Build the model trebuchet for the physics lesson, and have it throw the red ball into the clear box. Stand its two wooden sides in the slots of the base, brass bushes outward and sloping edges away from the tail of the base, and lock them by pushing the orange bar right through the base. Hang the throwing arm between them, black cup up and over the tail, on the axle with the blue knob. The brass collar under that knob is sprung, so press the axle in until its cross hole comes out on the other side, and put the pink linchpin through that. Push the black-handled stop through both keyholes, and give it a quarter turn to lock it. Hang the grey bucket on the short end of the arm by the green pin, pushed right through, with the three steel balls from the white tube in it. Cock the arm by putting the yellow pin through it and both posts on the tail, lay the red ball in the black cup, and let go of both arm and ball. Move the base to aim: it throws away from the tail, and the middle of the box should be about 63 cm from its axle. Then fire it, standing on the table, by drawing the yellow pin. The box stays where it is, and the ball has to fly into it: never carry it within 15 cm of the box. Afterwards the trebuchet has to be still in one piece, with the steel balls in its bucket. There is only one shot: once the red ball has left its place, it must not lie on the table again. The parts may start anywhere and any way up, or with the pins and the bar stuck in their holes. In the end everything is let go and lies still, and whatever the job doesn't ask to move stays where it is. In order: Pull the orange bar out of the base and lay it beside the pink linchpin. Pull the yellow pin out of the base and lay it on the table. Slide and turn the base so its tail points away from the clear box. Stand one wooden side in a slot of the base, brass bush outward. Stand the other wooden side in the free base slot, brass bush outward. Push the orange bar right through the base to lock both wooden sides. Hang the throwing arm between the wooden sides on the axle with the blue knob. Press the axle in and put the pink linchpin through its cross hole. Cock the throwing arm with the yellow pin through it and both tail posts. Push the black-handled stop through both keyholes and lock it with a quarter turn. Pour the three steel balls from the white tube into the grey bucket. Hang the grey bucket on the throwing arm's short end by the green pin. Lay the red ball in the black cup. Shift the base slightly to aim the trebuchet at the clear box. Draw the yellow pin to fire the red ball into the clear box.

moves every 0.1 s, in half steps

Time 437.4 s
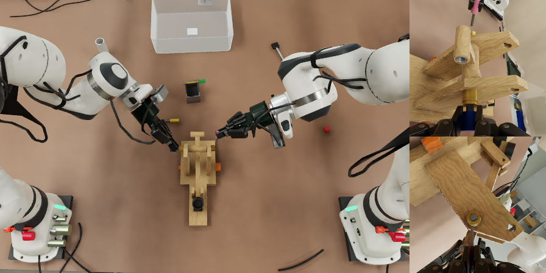C565 R509741363411537475500444417009e613620323 L476751355559552438498425434020e386626336

L511504499502504495490
L513504499502498495490
L512504497502494495490
L512502497502494499490
L514500496504496503490
L514500498504498503490
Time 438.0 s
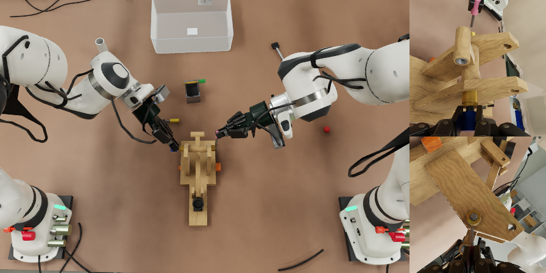C565 R509741363411537475499444417009e613620323 L477751355559552438498424435020e387626336

L515500499504502503490
L515502499504502498490
L515504499504502494490
L514504498504498494490
L512504497502494495490
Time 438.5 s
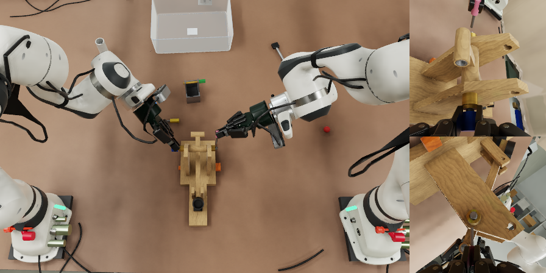C565 R509741363410537475500444417009e613620323 L478751355559552438498424435020e387626337

L512502497503496496490
L513502499504498498490
L510502498
L510502498
L510502498
L510502498
L510502498
L510502498
L510502498
L508502498
L506502499
L506502499
L506502499
L506502499
L506502499
L506502499
L506502499
L506502499
L506502499
L506500499488500499490
L507500501472500498490
L507500501459500497490
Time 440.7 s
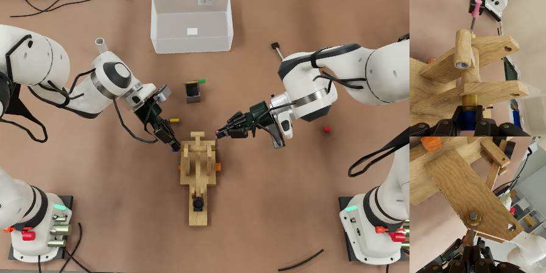C565 R509741363411537475500444417009e613620323 L478751355559549436498422438020e388627338

L507500501448500498490
L507498501445502500490
L506498499445502500490
L504498500445504500490
L503498501445504500490
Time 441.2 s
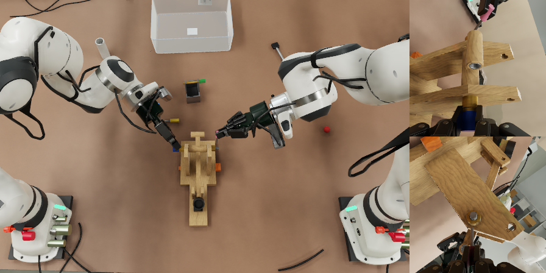C565 R509741363411537475500444417009e613620323 L479751355560527425498406465020e394635351

L503498501445504500490
L503496501445504500490
L503496501445504500490
L504496503445504500490
L504496503457502498490
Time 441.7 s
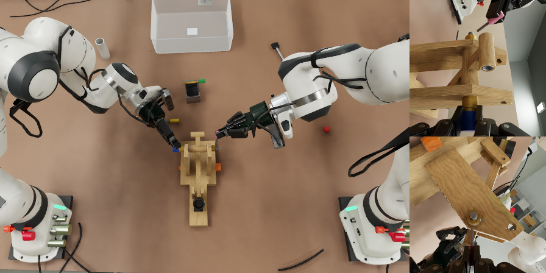C565 R509741363411537475500444417009e613620323 L479751355559505420498400492020e398646361

L504496503472502498490
L504496503484500499490
L504496503493500499490
L504496503
L504496503
L504496503
L504496503
L504496503
L504496503
L504496503
L504496503
L504496503
L504496503
L504496503
L504496503
L504496503
L504496503
L504496503
R505502497498506510491 L504496503
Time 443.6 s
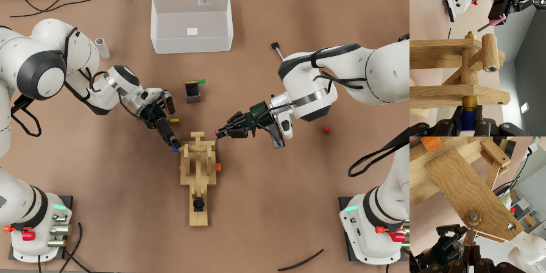C565 R509741363410536475500443418009e613620323 L479751355559496419497400503020e399650365

R512502497497514517491 L504496503
R518506496498520523491 L504496503
R522512496499522525491 L504496503
R519512498500516518491 L504496503
R512512501500508509491 L504496503
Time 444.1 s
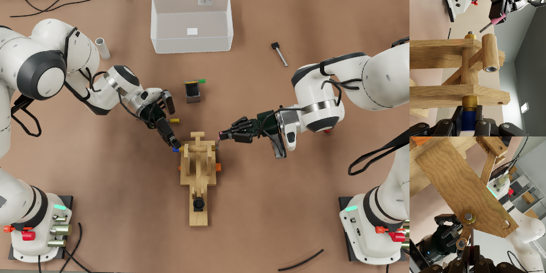C565 R512740361404523485499442419009e611621324 L479751355559496419497400503020e399650365

R504512503 L504496503
R497510504 L504496503
R495512503 L504496503
R494514501 L504496503
R493514499 L504496503
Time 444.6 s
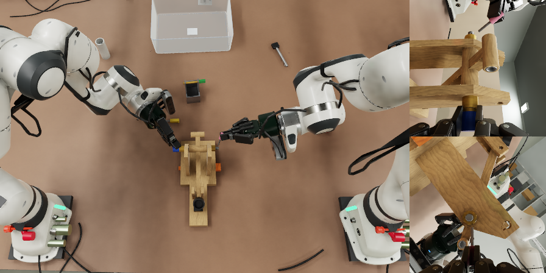C565 R512741361403521486499442419009e610621324 L479751355559496419497400503020e399650365

R490514498 L504496503
R488514497 L504496503
R488514497 L504496503
R488514497 L504496503
R489516496 L504496503
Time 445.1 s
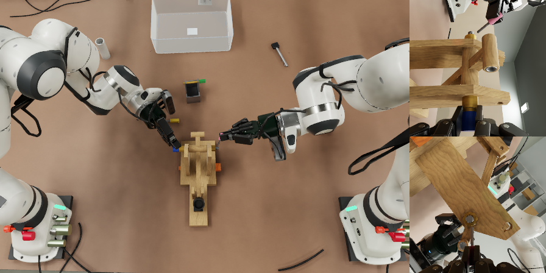C565 R511741361403521486499442419009e609621324 L479751355559496419497400503020e399650365

R489516496 L504496503
R491516495 L504496503
R491516495 L504496503
R491516495 L504496503
R491514495 L504496503
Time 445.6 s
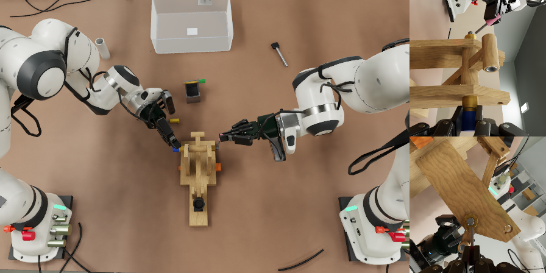C565 R511742361403521486499442419009e608622324 L479751355559496419497400503020e399650365

R491514495 L504496503
R491512495 L504496503
R492512497 L504496503
R492510497 L504496503
R492508497 L504496503
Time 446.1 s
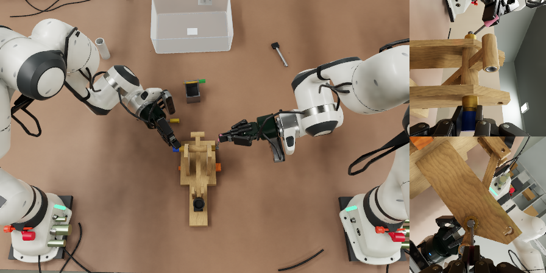C565 R511743361403521486499442419009e607622324 L479751355559496419497400503020e399650365

R495508498 L504496503
R498508496 L504496503
R501508497 L504496503
R503508496 L504496503
R503508496 L504496503
R503508496 L504496503
R503508496 L504496503
R503508496 L504496503
R503508496 L504496503
R503508496 L504496503
R504506500498500496491 L504496503
R506504504497498495491 L504496503
